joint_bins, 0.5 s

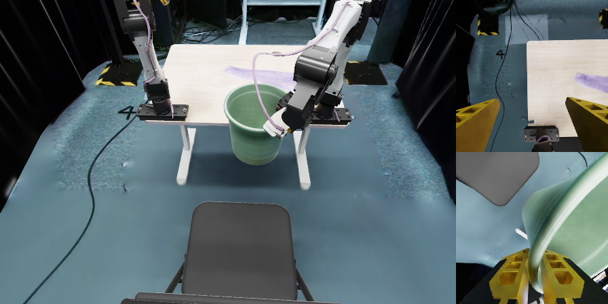R joints 152 99 87 -86 19 14, -222 -130 807, 28 22 -94, 60 72 34, 13. L joints 13 78 99 -83 7 11, 282 357 954, 47 -1 -88, 1 -100 1, 94. Camera -835 -10 1383, 66 5 -75, 6 -100 -2

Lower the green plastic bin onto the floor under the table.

154 148 117 140 116 189 0 128 128 128 128 128 128 255
